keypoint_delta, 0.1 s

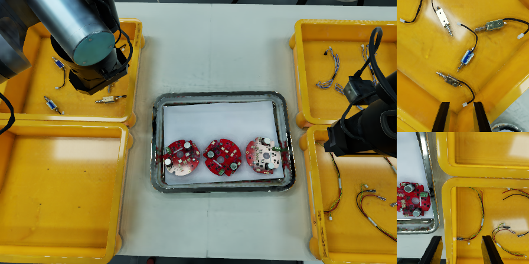R 285 451 106, 0 100 -1, 100 0 1, 47. L -221 491 275, -17 98 13, 79 6 61, 27. Camera 589, -1 96 29, 100 1 0

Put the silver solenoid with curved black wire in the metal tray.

R500500500496500500505500500 L454504534488495517486495504
